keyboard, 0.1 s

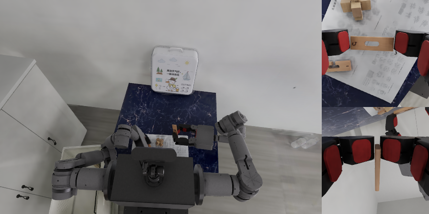R 83 1196 542, -97 17 20, -24 -28 -93, 1. L -56 1268 442, 27 96 8, 36 -3 -93, 70. Camera 1333, 1 84 54, 100 -1 0

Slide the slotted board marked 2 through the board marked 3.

R> x1 L> d7 r17 w10 k3 q4 l3 x12
